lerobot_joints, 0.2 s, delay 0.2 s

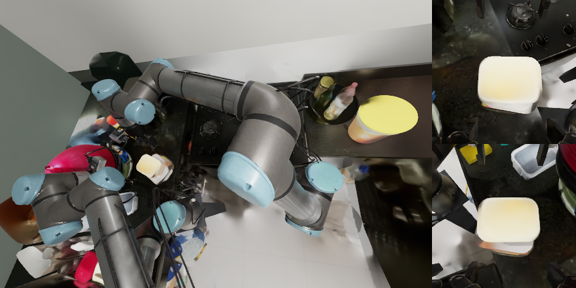R joints 138 -59 64 -94 -74 88, 322 358 357, -21 18 -96, 65 76 1, 87. L joints 113 -131 131 -97 -104 -118, 201 463 356, 21 -18 -96, -65 -76 1, 86. Camera -28 -22 954, 40 10 -91, -23 -95 -20
{"right_j1.pos": 137.9, "right_j2.pos": -59.3, "right_j3.pos": 63.6, "right_j4.pos": -94.2, "right_j5.pos": -74.1, "right_j6.pos": 88.4, "right_grip.pos": 100, "left_j1.pos": 112.8, "left_j2.pos": -131.0, "left_j3.pos": 131.0, "left_j4.pos": -97.5, "left_j5.pos": -104.4, "left_j6.pos": -117.7, "left_grip.pos": 99}

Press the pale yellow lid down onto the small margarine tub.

{"right_j1.pos": 138.2, "right_j2.pos": -59.2, "right_j3.pos": 63.7, "right_j4.pos": -94.5, "right_j5.pos": -74.1, "right_j6.pos": 88.7, "right_grip.pos": 100, "left_j1.pos": 114.3, "left_j2.pos": -131.1, "left_j3.pos": 130.8, "left_j4.pos": -96.8, "left_j5.pos": -104.6, "left_j6.pos": -116.2, "left_grip.pos": 100}
